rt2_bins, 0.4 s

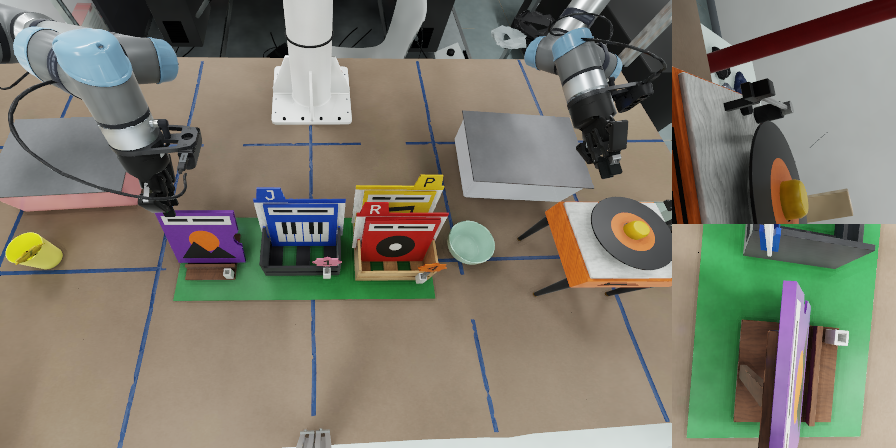R 531 -291 216, 24 -4 -97, 97 5 24, 29. L 500 640 267, 96 11 -25, 27 -24 93, 23. Camera 853 14 801, -42 6 -91, 5 100 4

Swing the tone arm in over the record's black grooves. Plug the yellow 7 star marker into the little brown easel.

0 143 39 117 99 170 181 173 127 159 147 161 187 76 188
